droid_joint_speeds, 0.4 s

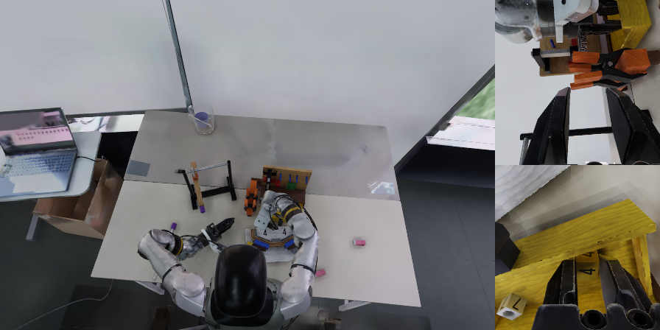R joints -79 -30 82 46 -20 -32 63, 355 -94 25, 15 -6 -99, 45 89 1, 15. L joints -76 59 -130 -14 11 19 62, 280 54 97, 61 -79 -3, 4 7 -100, 26. Camera -90 -17 1136, 51 2 -86, 4 -100 0

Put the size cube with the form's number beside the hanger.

[-0.04, -0.07, -0.05, -0.11, 0.05, 0.03, 0.10, 1.00, 0.01, 0.00, 0.04, -0.01, 0.02, 0.00, -0.01, 0.67]
